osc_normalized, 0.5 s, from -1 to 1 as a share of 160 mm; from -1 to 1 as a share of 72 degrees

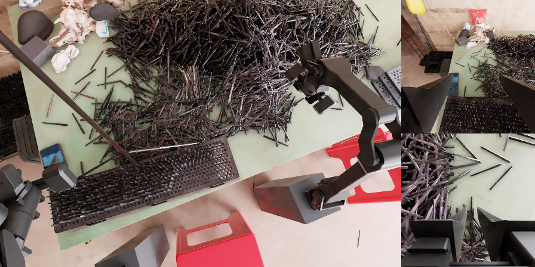R 355 -467 73, 6 -30 -95, -97 -24 2, 21. L 355 356 303, 80 -2 -61, -1 -100 2, 86. Camera 165 17 844, 23 -9 -97, -35 -94 0

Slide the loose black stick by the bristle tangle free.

[-0.004, -0.021, -0.031, -0.002, 0.004, -0.010, 0.52, 0.000, 0.000, 0.000, 0.000, 0.000, 0.000, -1.00]
